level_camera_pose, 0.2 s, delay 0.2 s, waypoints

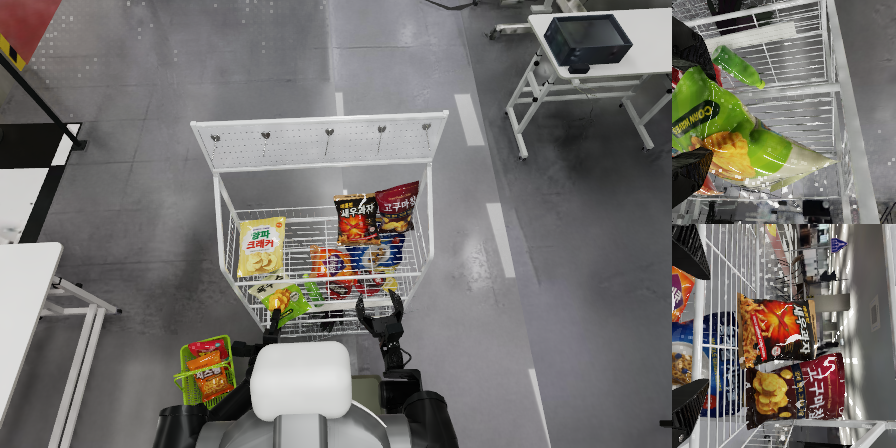R 139 1207 415, -18 8 98, 98 6 18, 94. L -212 1460 381, 7 60 80, 5 -80 60, 65. Camera 1269, 1 88 48, 100 -1 0
R535802354482508598598506518094 L447865345507560580505420560065

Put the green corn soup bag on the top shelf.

L447864345506561579505421561041
